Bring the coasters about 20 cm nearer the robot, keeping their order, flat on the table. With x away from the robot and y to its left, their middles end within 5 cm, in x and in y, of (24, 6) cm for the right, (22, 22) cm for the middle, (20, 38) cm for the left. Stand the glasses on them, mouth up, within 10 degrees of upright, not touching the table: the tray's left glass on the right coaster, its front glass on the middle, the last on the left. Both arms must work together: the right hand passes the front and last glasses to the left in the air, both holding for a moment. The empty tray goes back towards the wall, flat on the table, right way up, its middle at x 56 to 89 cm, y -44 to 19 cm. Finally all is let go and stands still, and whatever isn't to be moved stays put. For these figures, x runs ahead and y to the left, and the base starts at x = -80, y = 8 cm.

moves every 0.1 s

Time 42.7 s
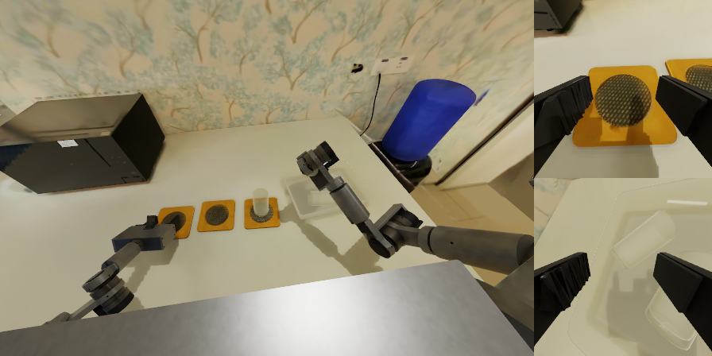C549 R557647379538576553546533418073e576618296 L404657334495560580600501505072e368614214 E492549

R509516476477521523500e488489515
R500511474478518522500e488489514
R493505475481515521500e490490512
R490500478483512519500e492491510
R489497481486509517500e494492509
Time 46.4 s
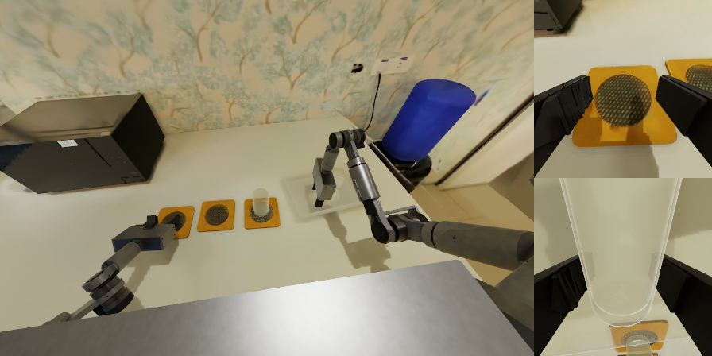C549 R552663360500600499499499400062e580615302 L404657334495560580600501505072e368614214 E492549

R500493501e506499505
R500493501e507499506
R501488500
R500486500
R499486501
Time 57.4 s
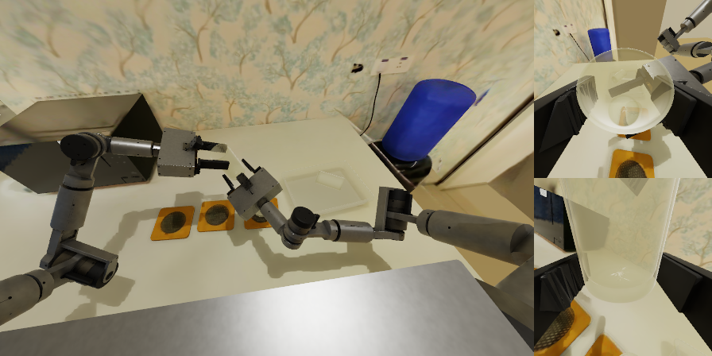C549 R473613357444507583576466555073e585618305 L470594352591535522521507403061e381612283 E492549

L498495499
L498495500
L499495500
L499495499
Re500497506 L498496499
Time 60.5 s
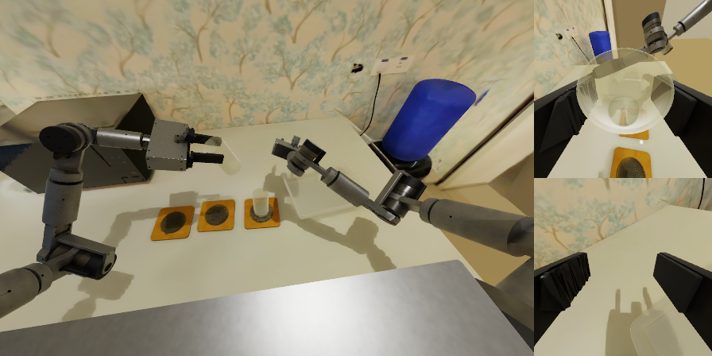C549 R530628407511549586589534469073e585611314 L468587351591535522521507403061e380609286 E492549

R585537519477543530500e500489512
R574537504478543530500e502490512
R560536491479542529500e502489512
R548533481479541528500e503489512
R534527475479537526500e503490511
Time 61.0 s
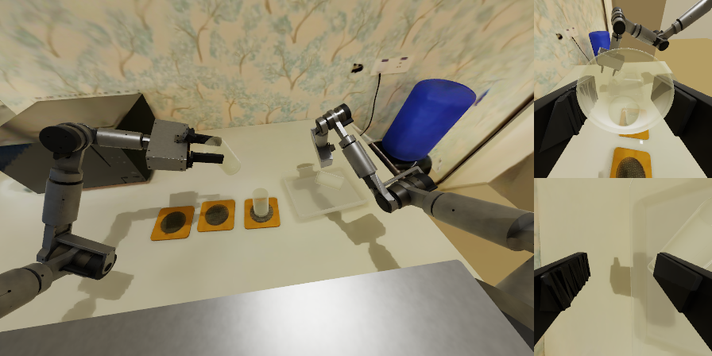C549 R564647403524588540512538408073e585605320 L468587351591535522521507403061e380609286 E492549

R521520473480534523500e503490511
R511515473482530520500e504490510
R503509475484525517500e504492508
R500504480487520514500e503494506
R498501486490514510500e503496505
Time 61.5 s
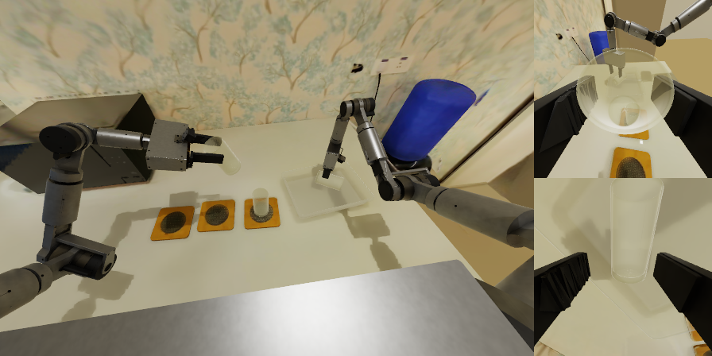C549 R568652390503600504459505409073e587601325 L468587351591535522521507403061e380609286 E492549

R499501492494507505500e502497503
R500500497498502502500e500500501
hold
hold
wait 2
L491535504498499506490e494505490
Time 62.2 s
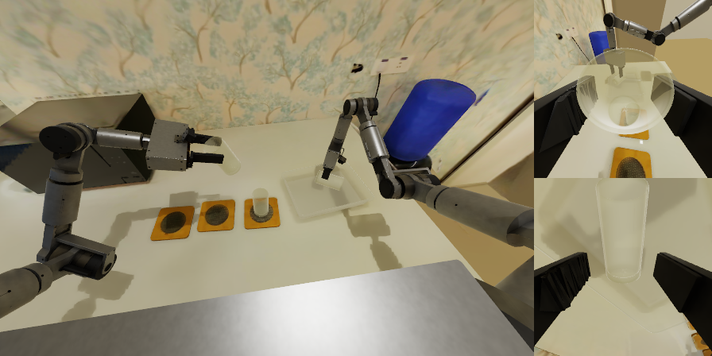C549 R567652389500600500455500411073e587600325 L467589351591536523521507403061e379610285 E492549

L468613503492497519490e482514468
L446670487486498528490e474518450
L463607484490500517490e484511468
L475562483493500509490e491505480
L486534491497500505490e495503489
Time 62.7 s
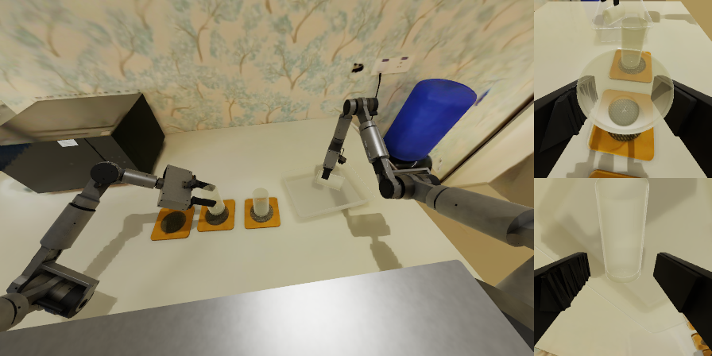C549 R567652389500600500455500411073e587600325 L450641346575564517522500402061e371615271 E492549

L495512495
hold
hold
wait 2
R500506499 L496504503
R501511499 L493508505
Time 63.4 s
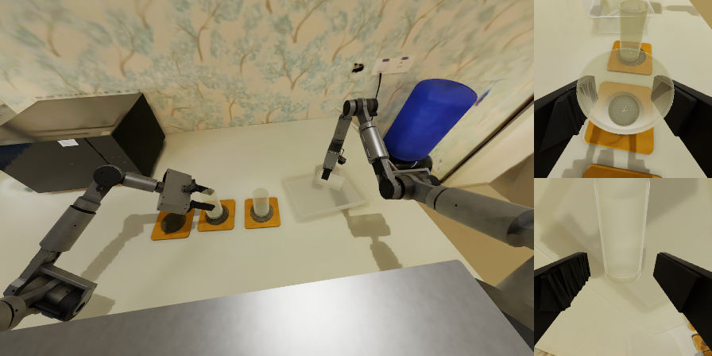C549 R567653389500600500455500411073e587600325 L448644346574565516521500402061e371615269 E492549

R502511499 L493508504
R502511499 L497505502
R501513499 L499503501
R500514499 L500502500
R500514499 L500502500
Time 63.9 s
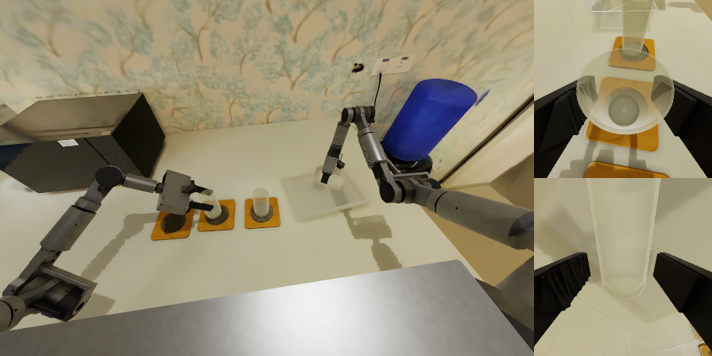C549 R568660389500600500455501411073e588602323 L446646347574565516522500402061e370615269 E492549

R500514499 L500502500
R500514499 L500502500
R500515499 L500502500
R501508499
R501504499 L501503500
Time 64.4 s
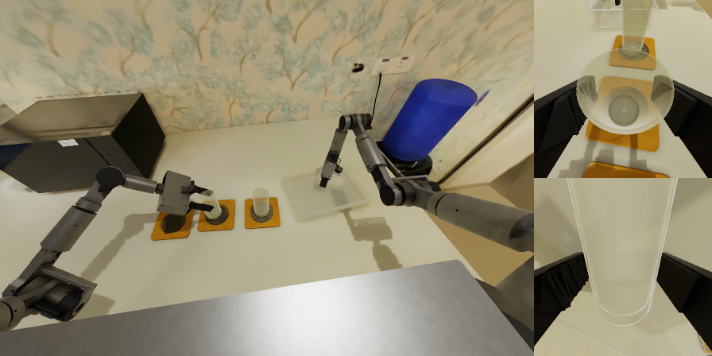C549 R568666389500600500455500411073e588603322 L446647347574565516522500402061e370615269 E492549

R500505500 L500505500
R500503500500500500477 L500504500500501500514
R500501500500500500477 L500501500500501500511
R500501500500500500489 L500500500500500500506
R500500500500500500489
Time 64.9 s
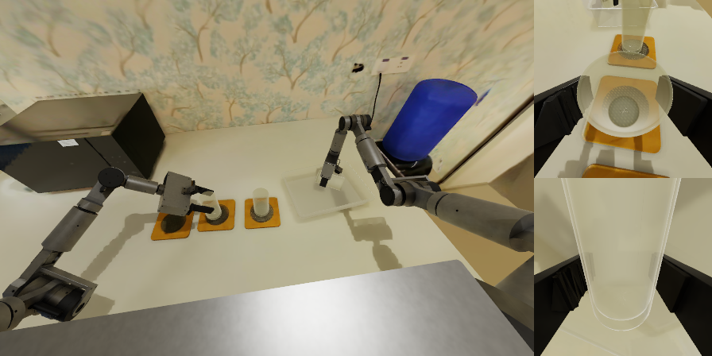C549 R568667389500600500455500411061e588604322 L446648347575565516521500402072e370615269 E492549

R500500499500500500489
hold
R500494500 L499496500
R501488500 L497493499
R501487500 L496492500
R500486501 L496492500
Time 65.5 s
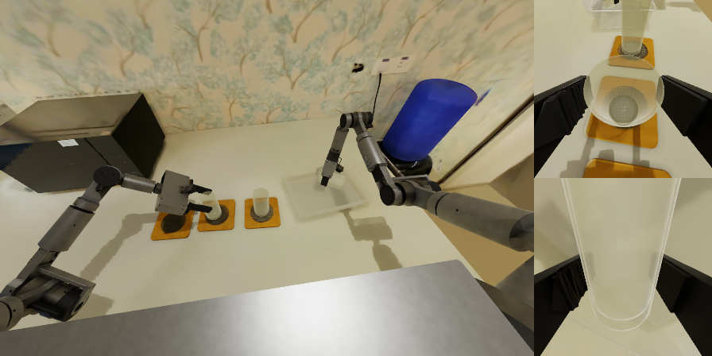C549 R568663388500600499455500411061e588603322 L445646347575565516521500402072e369615269 E492549

R500486501 L496491499
R500486501 L496491499
R500486500 L496492500
R500492501 L498496500
R500491501 L498495500
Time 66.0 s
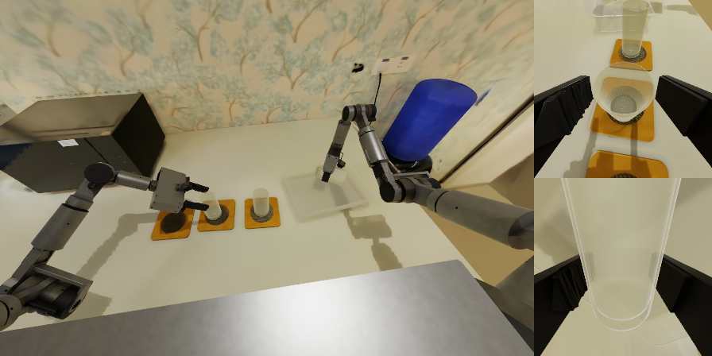C549 R568657388500600500455500411061e588602324 L443642346575565516521500402072e368614269 E492549

R500488500 L496493499
R500486501 L496492500
R500486500 L496492500
R500486501 L496491499
R500486501 L496491499
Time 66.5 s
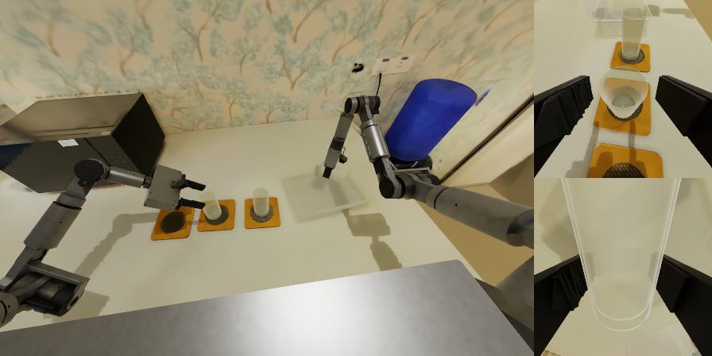C549 R568650388500600499455499411061e587600326 L441637346575565516521500402072e366613270 E492549

R500485501 L496492500
R500492500 L498496500
hold
hold
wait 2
R501501502501498499490e500500500
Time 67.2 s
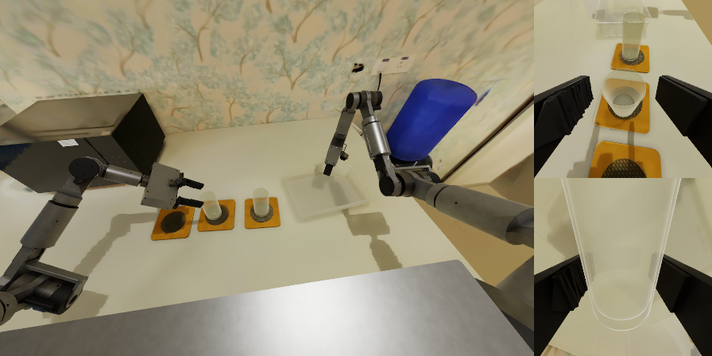C549 R568647388500600500456500410061e587599326 L440636346575565516521500402072e365612270 E492549

R502501507504494496490e499502498
R502501512508489492490e498505496
R501501517512483488490e498507493
R498498522515477484490e497509491
R492493526517472481490e496510490
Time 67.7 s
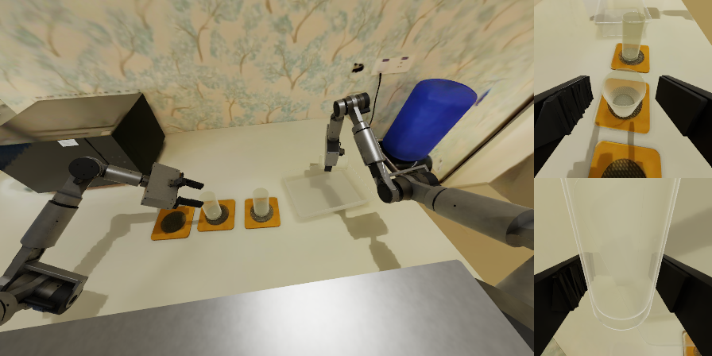C549 R568646398518595524489526404061e586602323 L440636346575565516521500402072e365612270 E492549

R483486527519468478490e496511489
R471479525520463475490e496512487
R458474520520460472490e497513486
R444471512521459471490e498513486
R429467501522457470490e498513485
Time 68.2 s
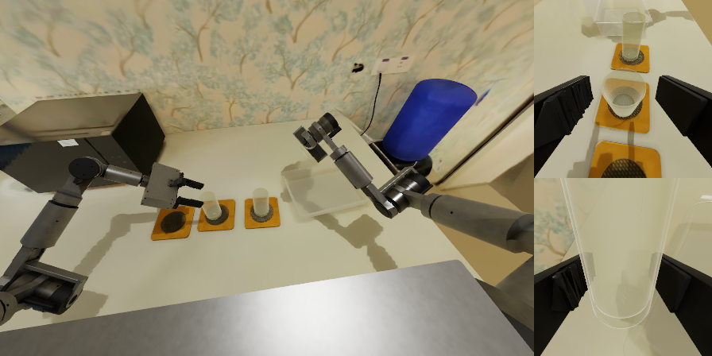C549 R546633409522564574570542443061e584609316 L440636346575565516521500402072e365612270 E492549

R419467486522457470490e499512485
R413470470522459471490e500511486
R410473455522461472490e500510487
R410476442523462474490e500509488
R418480433522465477490e501508489
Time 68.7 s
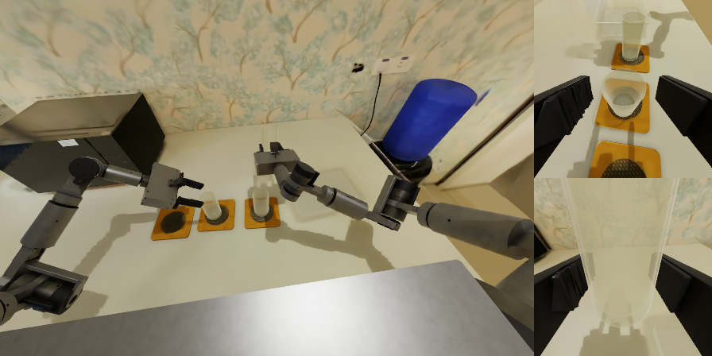C549 R498617388478524595597500523061e584614310 L440636346575565516521500402072e365612270 E492549

R429486429520469481490e501507490
R441489430518473485490e501506491
R456493438515479488490e501505493
R470496453511485492490e501503495
R484498473506491496490e501502497
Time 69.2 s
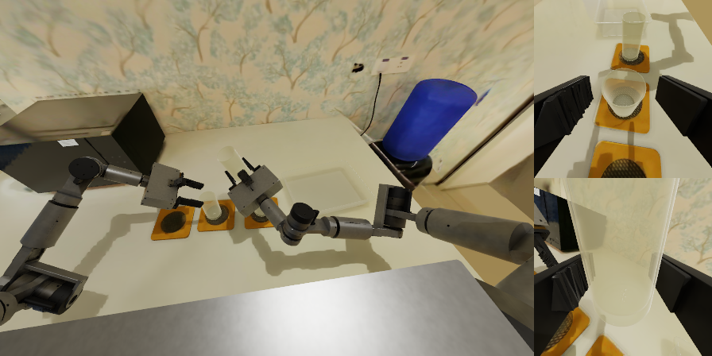C549 R473613358445509583577468554061e584617306 L440636346575565516521500402072e365612270 E492549

R495499490502497499490e501501499
hold
hold
hold
hold
L521459509505500491500e504498509
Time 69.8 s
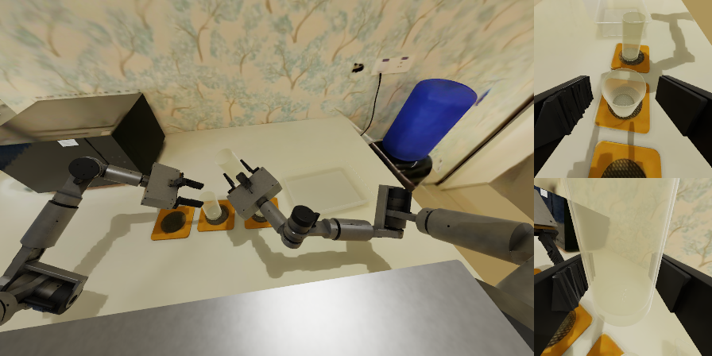C549 R472613357444508583576466555061e584617305 L442633346576563517521501402072e366612271 E492549

L554382515513500473500e513495524
L554367507514502470500e515494526
L524433499507502486500e508497514
L505487500
hold
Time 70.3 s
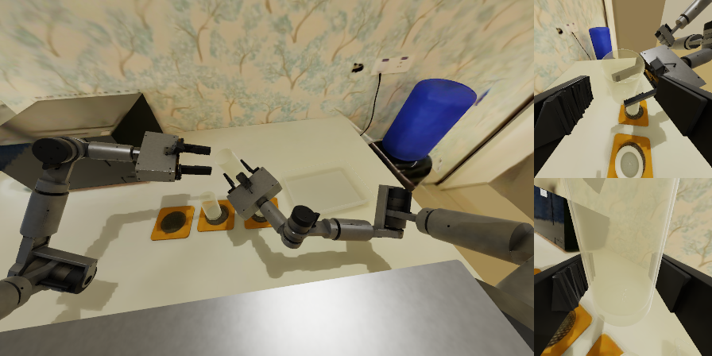C549 R472613357444508583576466555061e584617305 L458595349591535523521507403072e370611278 E492549

hold
hold
L505501501
L511502503
L512502503
L511503503
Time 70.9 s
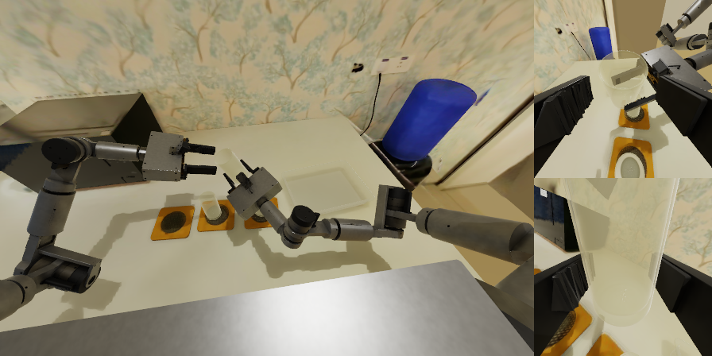C549 R472613357444508583576466555061e584617305 L461596350591535523521507403072e372611279 E492549

L510503503
L509503502
L508503501
L507503501
L507502502
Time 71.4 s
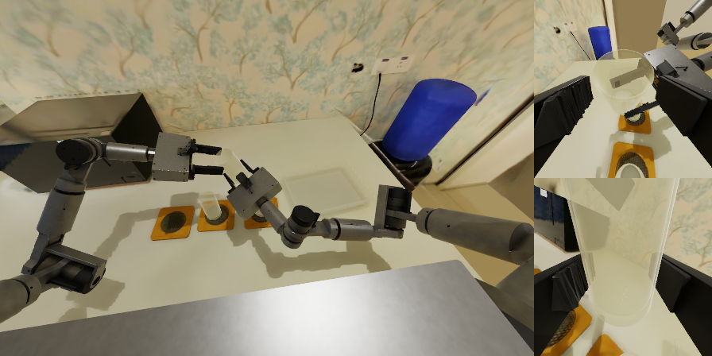C549 R472613357444508583576466555061e584617305 L466598351591535523521507403072e375611280 E492549

L506502502
L505502501
L505502501
L505502501
L504501501
